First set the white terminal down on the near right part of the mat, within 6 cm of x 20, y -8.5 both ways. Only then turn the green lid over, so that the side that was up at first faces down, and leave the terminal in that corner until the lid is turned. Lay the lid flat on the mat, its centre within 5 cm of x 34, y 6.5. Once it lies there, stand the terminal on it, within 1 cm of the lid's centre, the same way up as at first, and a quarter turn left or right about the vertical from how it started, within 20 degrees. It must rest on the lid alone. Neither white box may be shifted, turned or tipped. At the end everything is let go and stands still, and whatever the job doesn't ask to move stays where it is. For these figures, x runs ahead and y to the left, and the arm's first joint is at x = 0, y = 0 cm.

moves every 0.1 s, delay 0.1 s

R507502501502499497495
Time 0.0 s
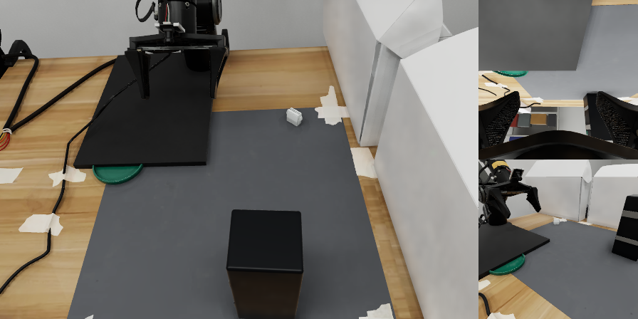C550 R475588359497574432600502497100

R514503502504498494495
R526506504510500488490
R534507505515502483492
R540508506521508480487
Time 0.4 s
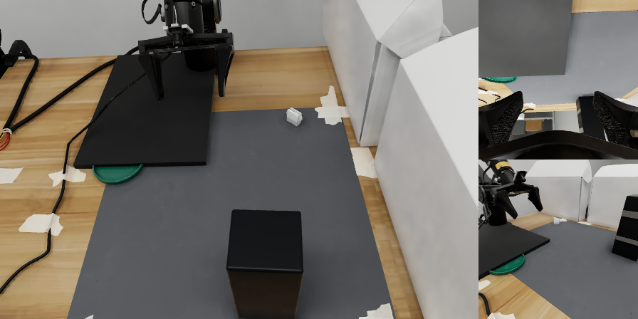C550 R481589359505578437600493499090

R541509507526511480490
R542509508530516481487
R540509508532518484491
R541510509533521487488
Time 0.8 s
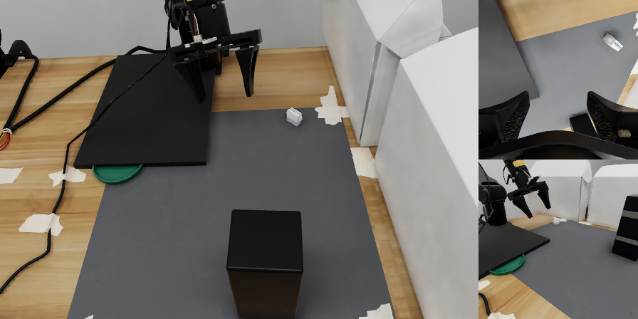C550 R494590360517590460595474483073

R541510509533523490492
R541511510533524495500
R541512510534524498500
R537515510531521502500
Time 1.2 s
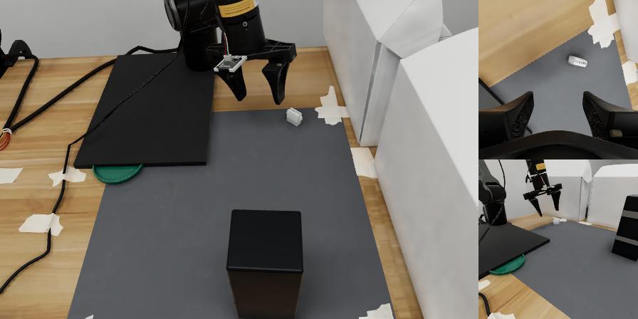C550 R507593360521597489584476451064

R533516510527517504500
R525515508520512505500
R518512507515508505500
R509507505509505503500
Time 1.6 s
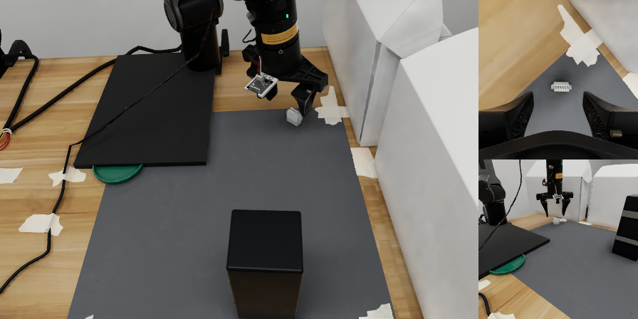C550 R518598361518598512574495433064

R504503504505502502500
R501501503503501501500
R500501502
hold
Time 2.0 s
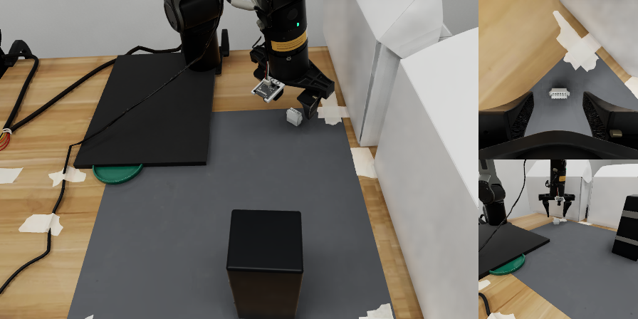C550 R520600361517597516572499431064

hold
hold
hold
hold
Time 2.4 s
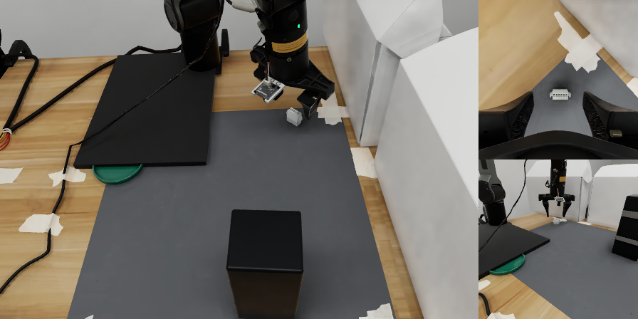C550 R520600361516597517572500431064

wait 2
R501502499
R502505498
R503506498
R503507497
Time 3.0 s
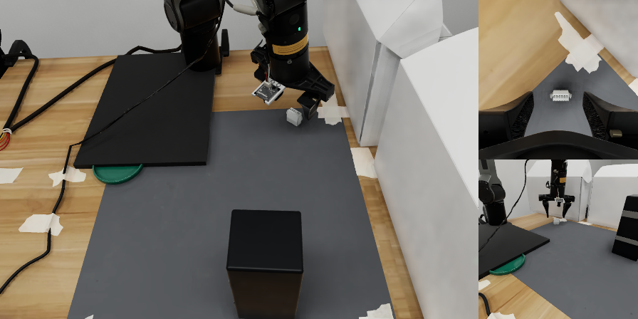C550 R520601362516597519572502431064

R503508496
R502508495
R502509496
R501510497
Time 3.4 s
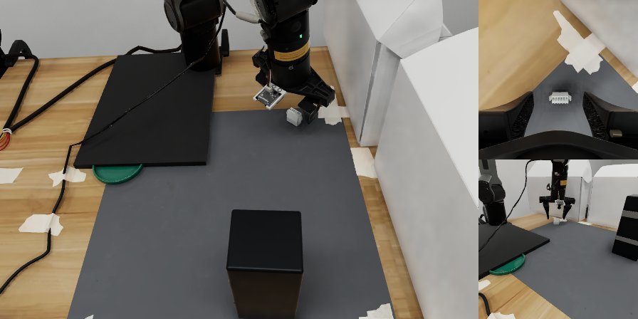C550 R520603361516597520572503430064

R500510499
R500511499
R500511499
R499510499
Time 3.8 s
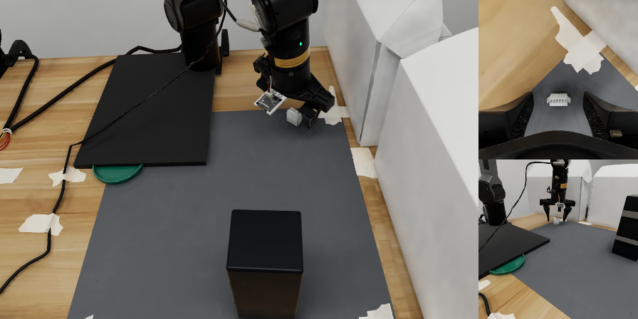C550 R520605361516597520571503430064

R499510499
R499511499
R500510499
R500510499
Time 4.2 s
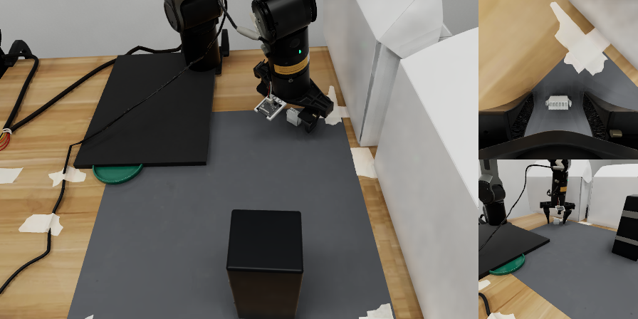C550 R520608361516597520571503430064

R499511499
R500500500500500500500
R500500500
hold
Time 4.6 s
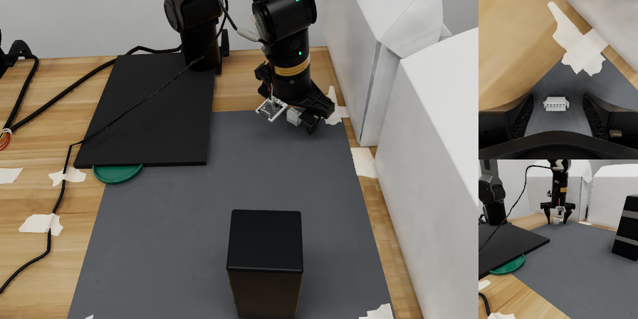C550 R521608361517597519572501430064

hold
hold
hold
R497499500498499500481
R496496501498499500481
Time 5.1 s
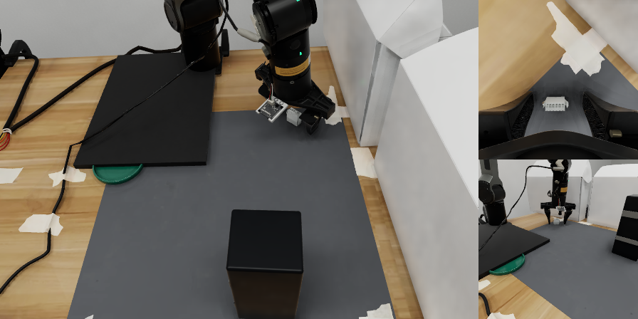C550 R521608361517597519571501430059

R496496501498499500471
R497496501498499500479
R497497500498499500491
R498497500498499500495
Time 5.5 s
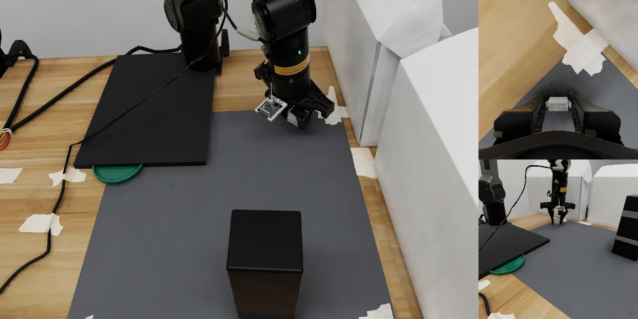C550 R521608361517597519571501430031

R498497500498499500495
R498497500498499500495
R498490499498500500470
R499483499
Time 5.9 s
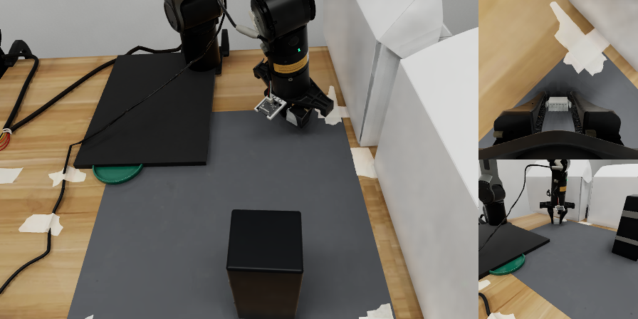C550 R520607361516597518572501430031

R487476500
R476471500
R455479500
R440489501
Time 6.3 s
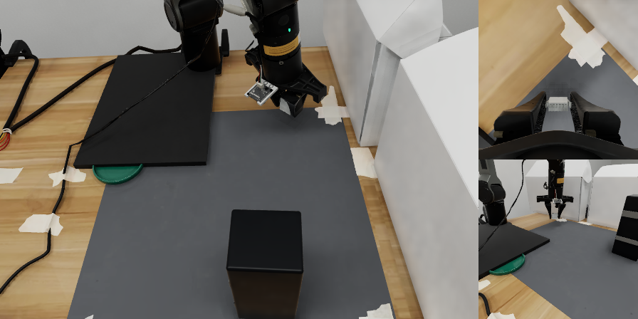C550 R516600361517597516571499429030

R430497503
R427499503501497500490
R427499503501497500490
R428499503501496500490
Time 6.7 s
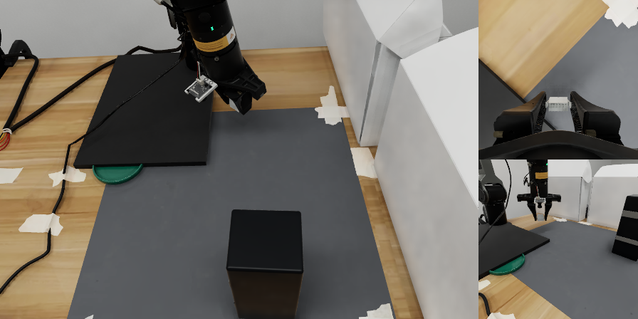C550 R493598361518597516570499428030

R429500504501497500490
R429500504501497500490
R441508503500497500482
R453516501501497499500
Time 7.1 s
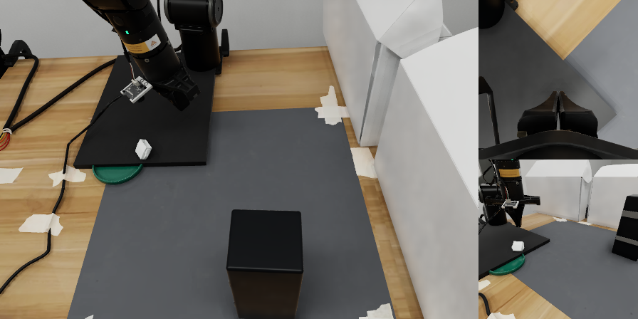C550 R470598363518597516570499429000

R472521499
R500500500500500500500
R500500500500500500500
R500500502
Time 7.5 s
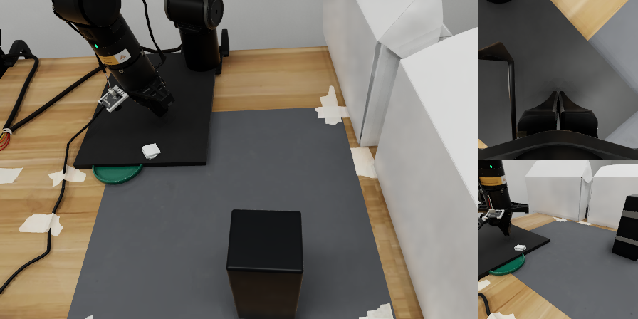C550 R462601363518597518571499430000

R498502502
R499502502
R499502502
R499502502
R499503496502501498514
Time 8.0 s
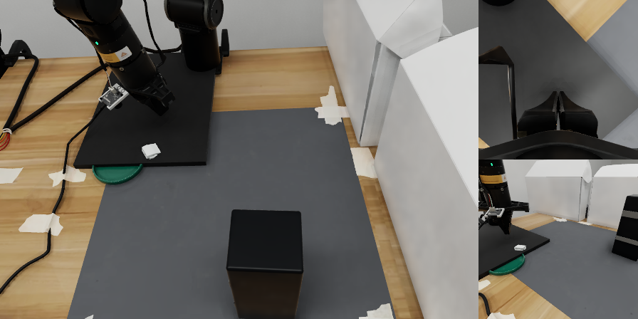C550 R462601364518597517571499429000

R499503489503503497513
R500499476504508494539
R501494465504513491532
R502495462505517489529
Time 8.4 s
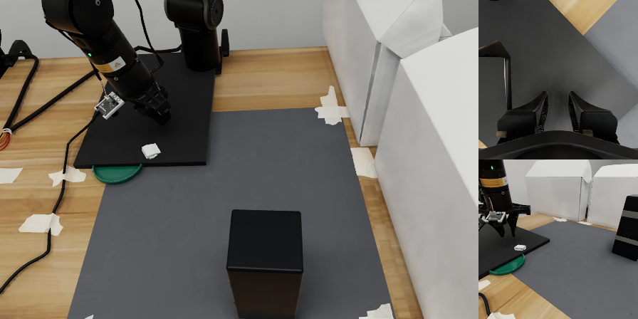C550 R461602359522595520569500427034

R502497463506518488514
R501501472506514491506
R500503479505510493500
R501502489503506496500
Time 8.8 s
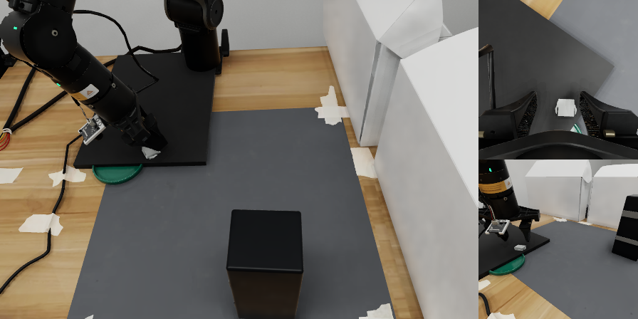C550 R460602349534592521557498418055

R501500494501503497500
R502499497
R502499497
R502499497
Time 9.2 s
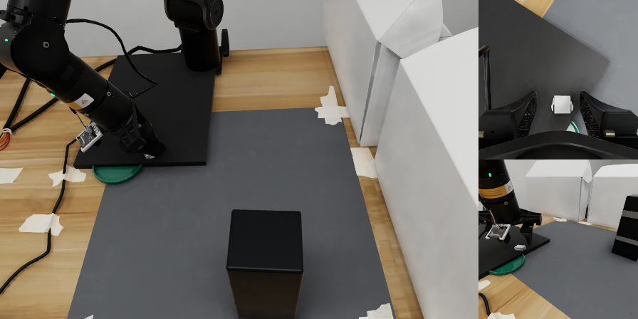C550 R460602347537590522554498416055

R501499497
R501499498
hold
hold
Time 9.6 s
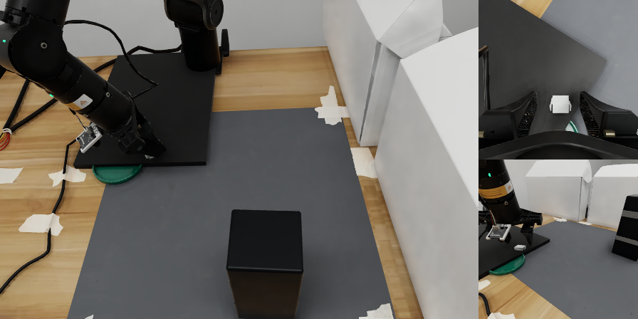C550 R460602346538590522553498415055

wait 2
R499503500501501501500
R498506500
R498507500502501501500
R498508499
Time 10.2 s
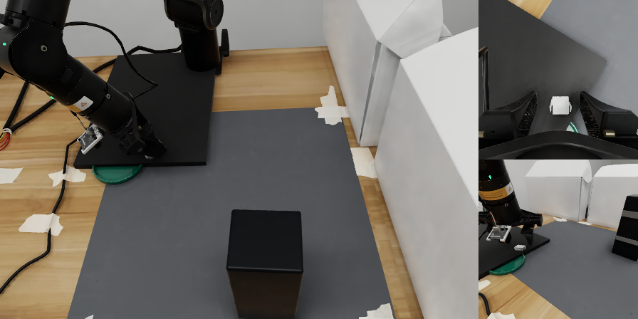C550 R460603346539589523552499415055

R498509499
R497509498
R497510498
R498511499
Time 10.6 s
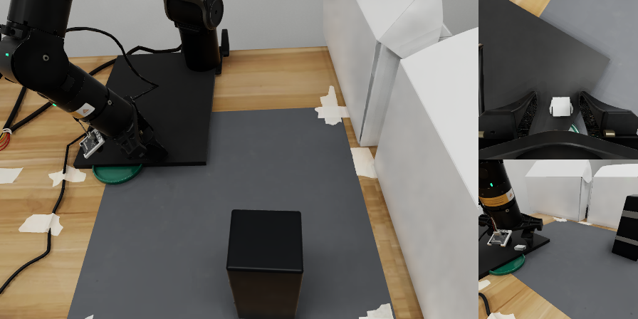C550 R460605346540589524552500414055

R498511499
R499511500
R499511500
R499511500
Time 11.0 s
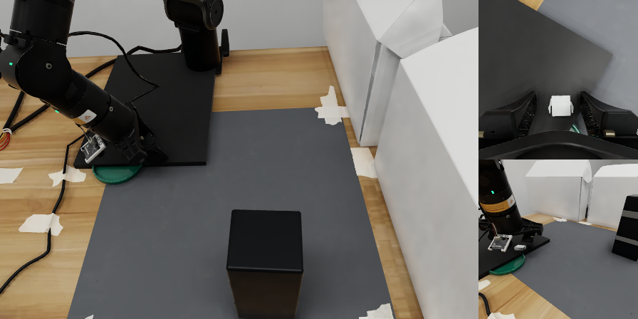C550 R459608346539589523551500414055

R499512500
R500515501
R500500500
R500500500500500500500
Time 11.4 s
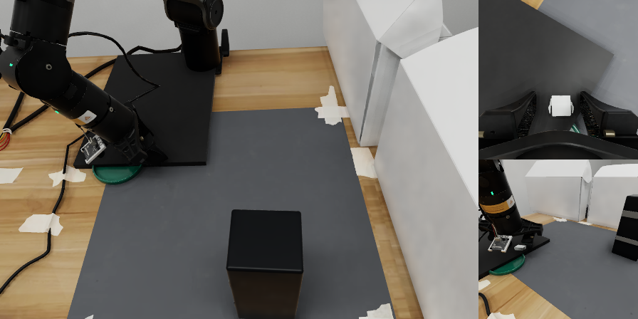C550 R459608346539589523552499415055

R500501500
hold
R499501499500500500495
R499501500500500500495
R499501500500500501495
R499501500500500501495
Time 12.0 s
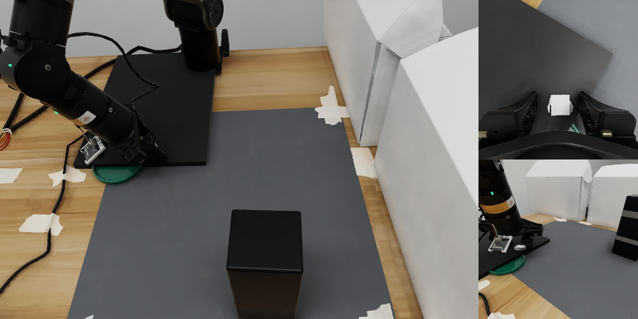C550 R459608345539589523552499414050

R500501501500500501495
R500501500500500500495
R500501500500500500495
R500501500500500500495
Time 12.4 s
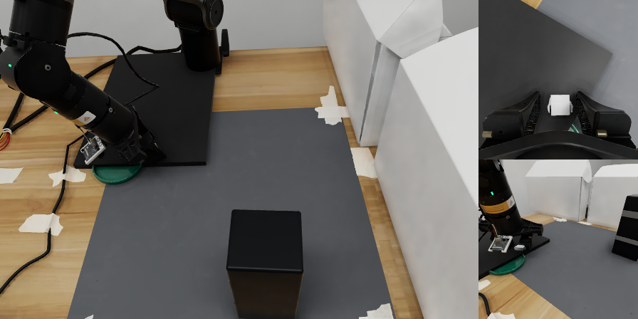C550 R459608345540589523552499414044

R500501500500500501495
R500501500500500500495
R500501500500500500495
R500501501500500500495
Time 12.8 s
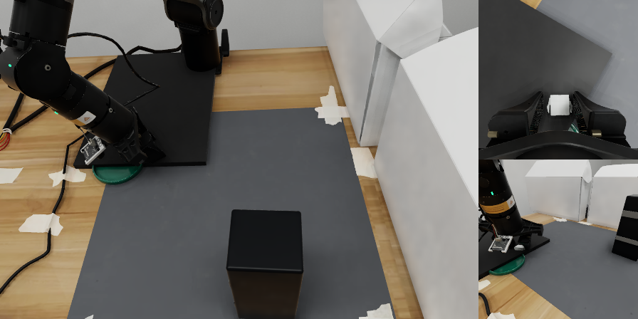C550 R459608345540589523552499414038

R500501501500500500495
R500501501500500500495
R499501501500499501495
R499501501500499501495
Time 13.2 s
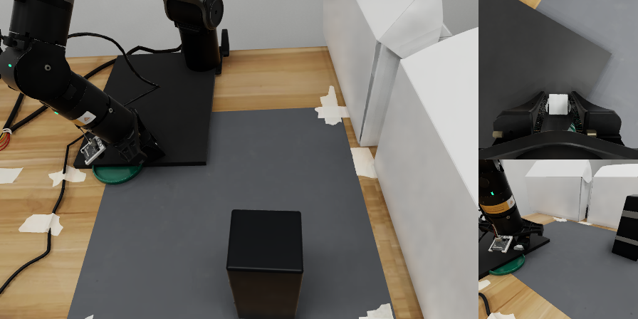C550 R459608345540589523551499414031

R499501501500500500495
R499501501500500500495
R499501501500499501508
R500500501
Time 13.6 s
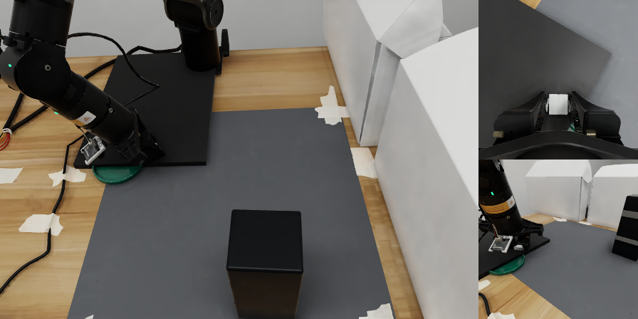C550 R460608345540589523551499414031

R500500501
hold
R500494501498499501500
R500488501497499502500
R500482500489496508500
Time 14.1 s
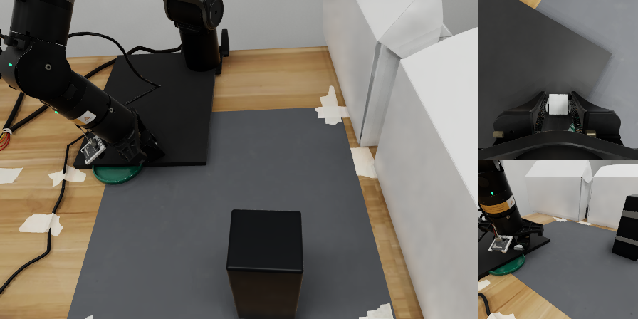C550 R460608346539589522551499414031

R500477497481494512500
R502476493475490516500
R504478489472486518500
R506483485471483518500
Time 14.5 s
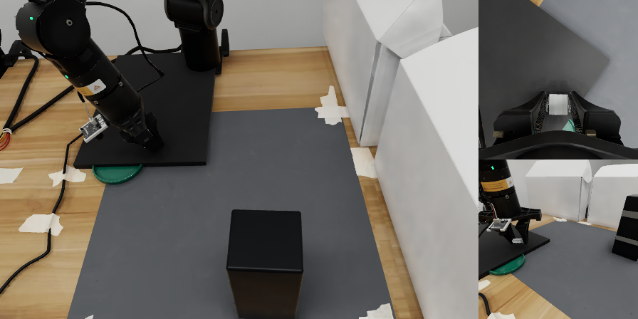C550 R461602347526596507557491419031

R508487482471481518500
R510490479472480517500
R511492477472479517500
R512493476473478517500
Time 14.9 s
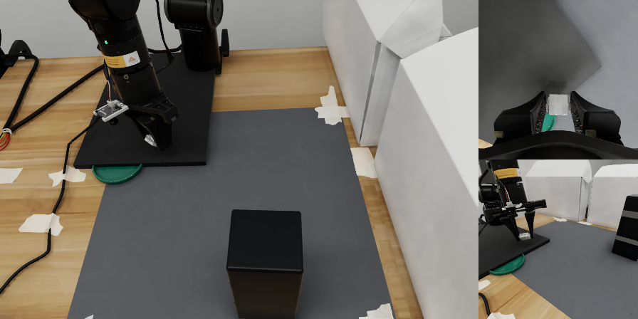C550 R465600345508598483575483436031

R512492475472478517500
R513491474472478516500
R515490473472477516500
R517490471472477516500
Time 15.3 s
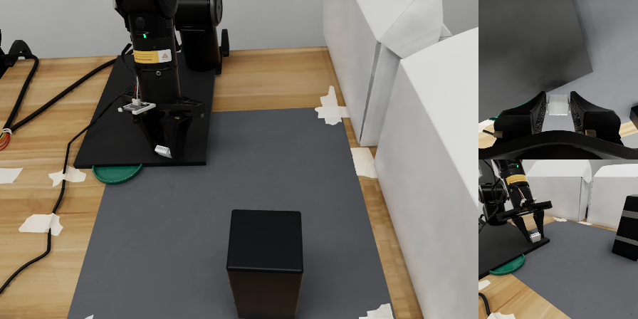C550 R470602341499591458591483462031

R518489469472477516500
R520496468475477515500
R520504469478478514500
R514509478485484510500
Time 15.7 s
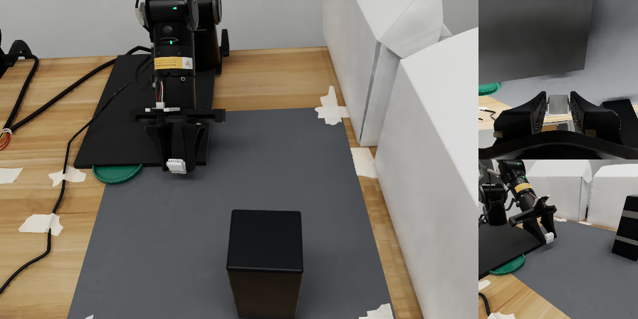C550 R475604334498576435599493490031

R508511486490490507500
R504506492495495504500
R502500494497498502500
R501496495497499501500
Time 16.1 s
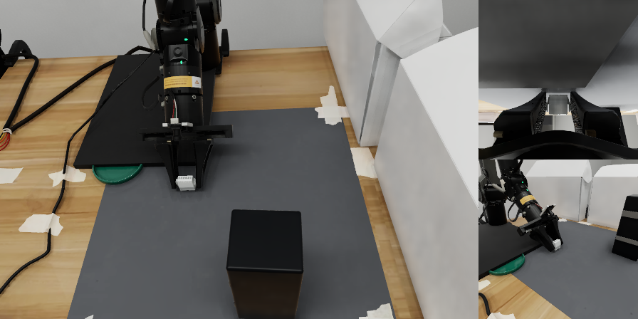C550 R477608331501570429600500501031

R501496495
R500496496
R500497496
R500497497
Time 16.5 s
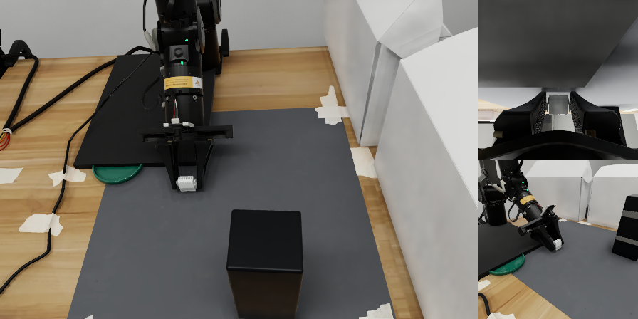C550 R477608330501569428600500501031

R500497497
R500498498
R500498498
R500498498
R500499498
R499499498
hold
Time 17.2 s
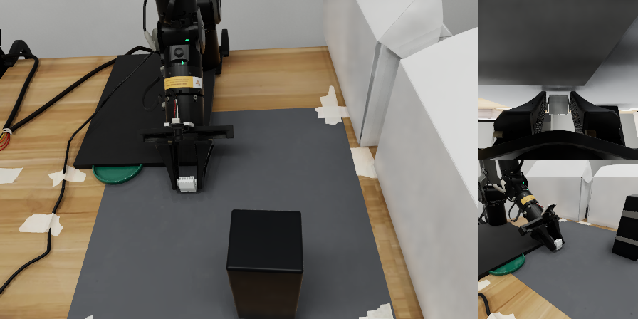C550 R477608330501569427600501502031

hold
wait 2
R500502500502500500500
R500505501504500500500
R501507501506500500500
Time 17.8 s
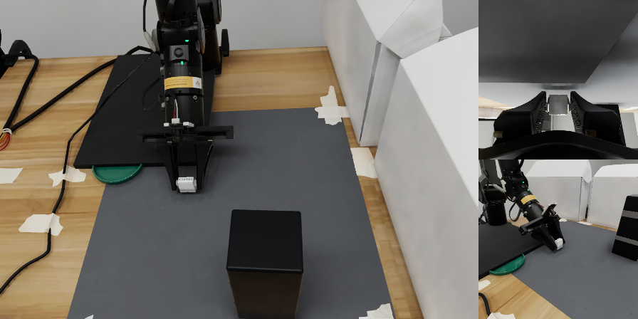C550 R477607329501568427600501502031

R500510503506500500500
R500511504505500500500
R500512504504500500500
R500511504
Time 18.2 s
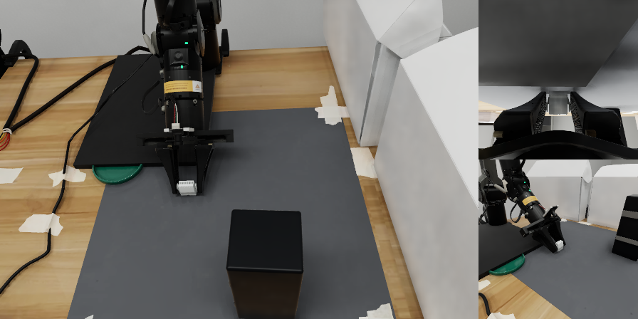C550 R477609329501571429600501502031

R500510503
R500500500500500500500
R500500500
hold
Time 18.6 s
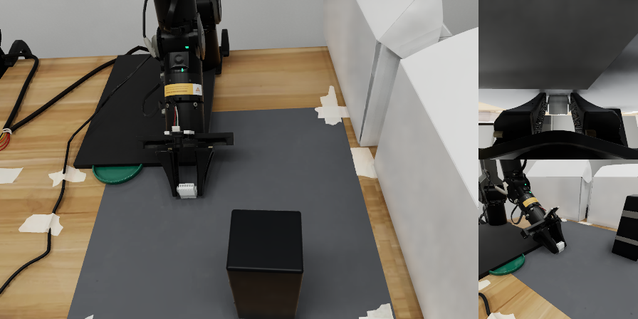C550 R477610328501569428600501502031

R500502502
R500502502
R500502503
R500501502
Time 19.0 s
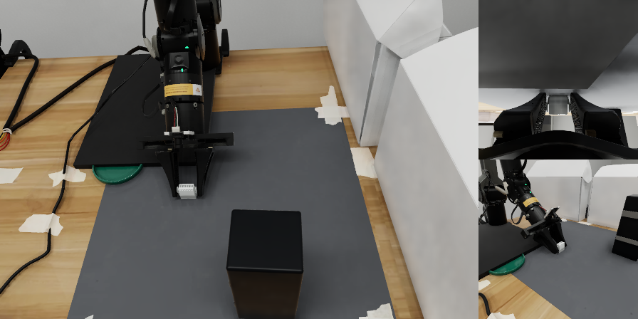C550 R477610328501570428600501502031

R500501502500500500523
R500501502500500500523
R500501502500500500512
hold
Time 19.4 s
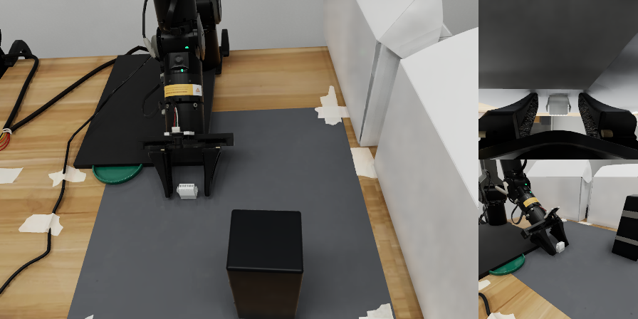C550 R477610328501570429600501502052

hold
hold
hold
hold
hold
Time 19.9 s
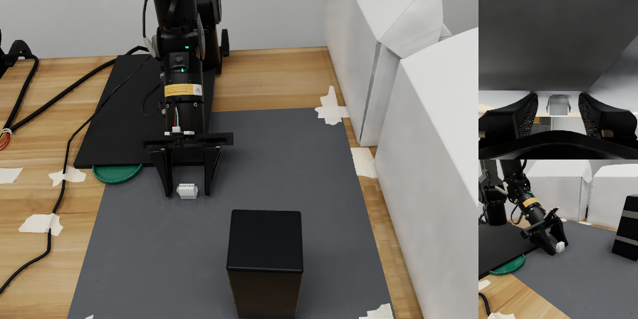C550 R477610328501570429600501502053

hold
hold
R500493499500501499500
R501486500
R501482511504508491500
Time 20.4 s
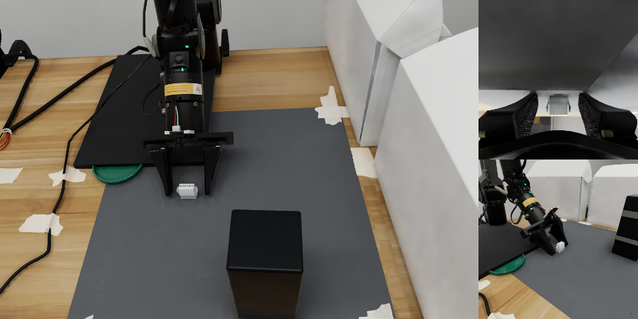C550 R477610328501570429600501502053

R502481522507514484500
R501484523511521477500
R501489521515525475500
R499493510518528475500
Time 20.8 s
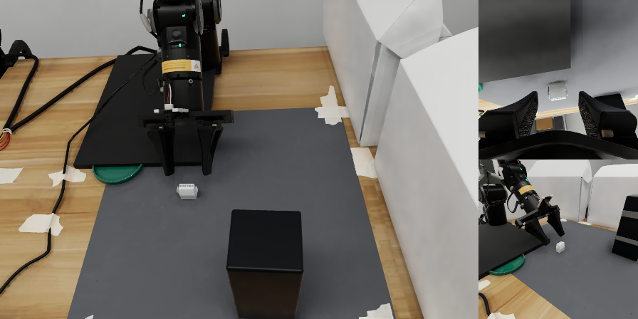C550 R478602334502574433598484485053

R499493500518529476500
R499495493519531477495
R499496490520531478495
R497500490522533480495
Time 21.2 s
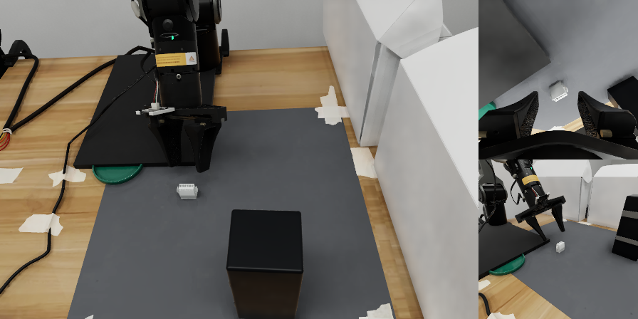C550 R478599332504585447581466451050

R496503491523532482500
R497503492524533483500
R498503493525533484500
R499503497526533486495
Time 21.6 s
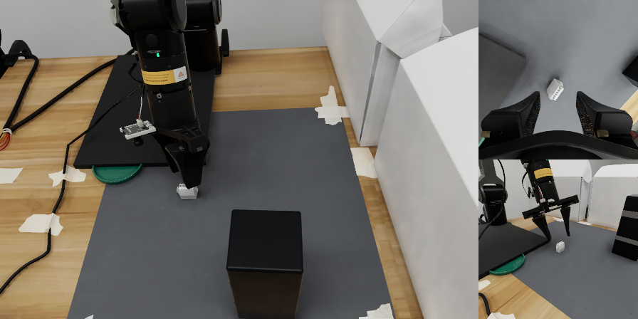C550 R477599326506594467551469420047

R500503500526534487495
R501502503524531490500
R502501506522527493500
R501500506518520495500
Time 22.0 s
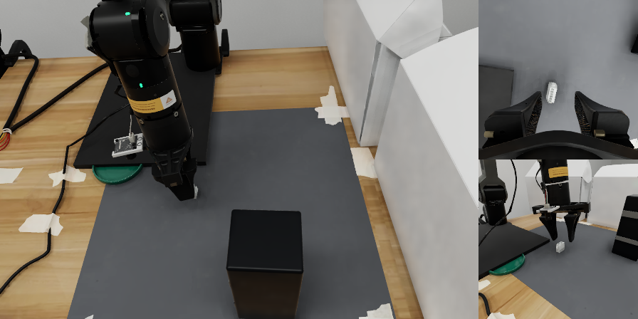C550 R477600322511599488516486402042

R500500506514515497500
R499499505509509498500
R499499504506505499500
R499499503504503499500
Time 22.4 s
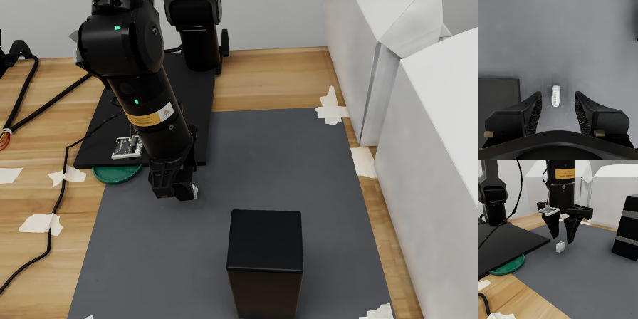C550 R477600322513599498502498400042

R499499503503502499500
R499499503502502499500
R498499503
R498499502
